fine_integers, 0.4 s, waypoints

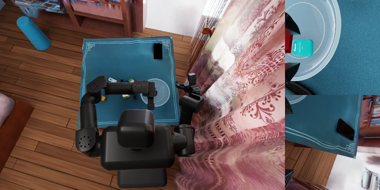R 472 -339 120, 77 21 -60, 26 -97 0, 94. L 377 -91 56, 20 0 -98, 3 100 0, 56. Camera -26 -27 1259, 32 -1 -95, -4 -100 -1
47237,-33932,11959,-26864,-3561,-13461,9440,37732,-9058,5552,501,29392,14,5562

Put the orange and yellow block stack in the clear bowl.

47237,-33932,11959,-26864,-3561,-13461,9440,37636,-9118,7710,520,29400,-101,5592
